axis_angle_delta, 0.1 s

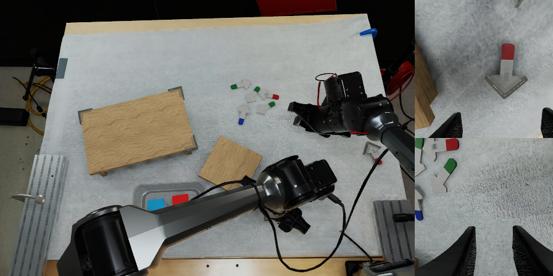R 346 -168 66, 28 32 -91, -27 -88 -39, 29. L 142 -69 76, 1 -1 -100, -65 -76 0, 60. Camera 18 48 837, 36 2 -93, -1 -100 -2

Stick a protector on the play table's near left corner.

right position: 0.5 0.1 0.5; rotation: 0.37 -0.77 0.51 1.5; gripper: 2.9
left position: -0.5 -0.7 -0.5; rotation: 0.01 0.01 -1.00 2.9; gripper: 6.0
